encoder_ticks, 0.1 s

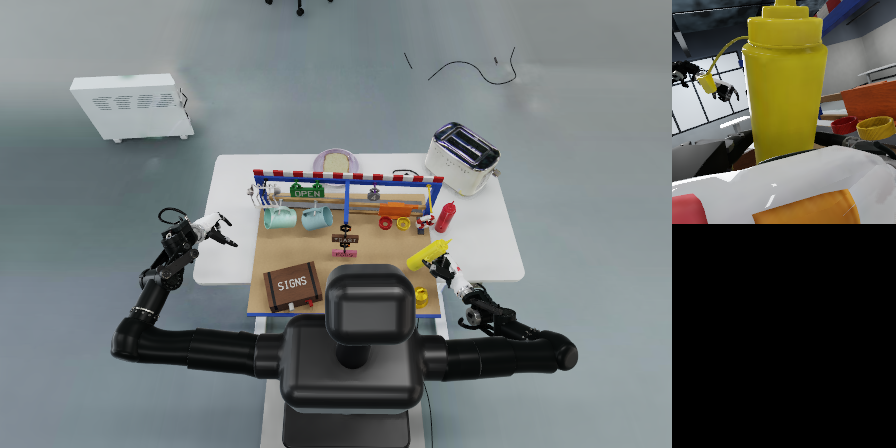R joints 16 -68 25 105 -6 -9 28, 376 -257 174, 46 85 27, 87 -36 -33, 45, tips -45 112 189, -51 183 199, -51 123 149, -71 125 142, -93 128 136. L joints -56 87 -35 -99 43 -29 28, 382 373 270, 4 -73 -68, 85 38 -37, 91, tips -1 110 174, -4 222 177, 17 140 131, 32 150 122, 53 158 115. Camera -172 33 1299, 51 1 -86, 3 -100 0
2231,1278,2336,3244,1979,1949,2370,45,-45,112,189,-51,183,199,-51,123,149,-71,125,142,-93,128,136,1405,3041,1652,924,2533,1713,2365,91,-1,110,174,-4,222,177,17,140,131,32,150,122,53,158,115

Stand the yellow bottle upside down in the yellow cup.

2162,1285,2405,3251,2029,2027,2372,0,-45,112,189,-51,183,199,-51,123,149,-71,125,142,-93,128,136,1405,3041,1652,924,2533,1713,2365,93,-1,111,174,-4,221,177,17,140,131,32,150,122,53,158,115
